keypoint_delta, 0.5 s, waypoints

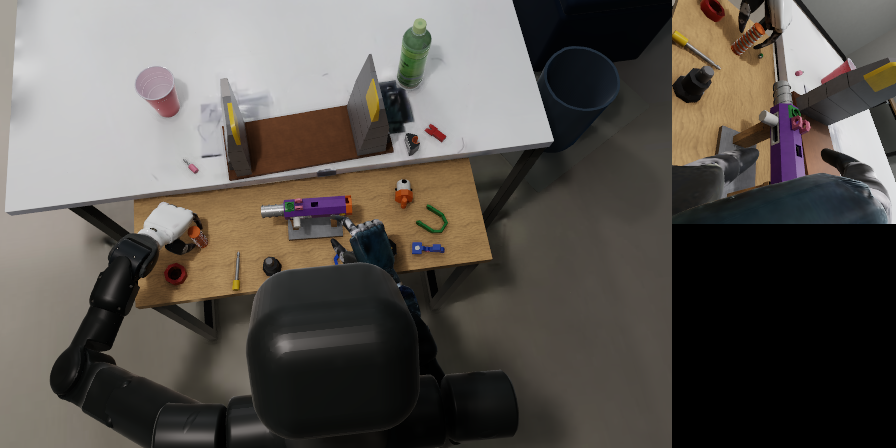R -18 1095 360, -84 36 42, 0 -76 65, 48, tips -20 91 158, -25 158 173, -25 101 110, -42 106 103, -57 111 98. L -340 1224 390, 25 97 -8, 30 0 95, 38, tips 7 91 165, 4 141 182, 26 102 112, 42 102 104, 58 110 101. Camera 1219, -1 95 33, 100 1 0

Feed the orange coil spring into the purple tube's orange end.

R500500500500505496500496504t500501500i500500500 L501503500502500506498499492t500500500
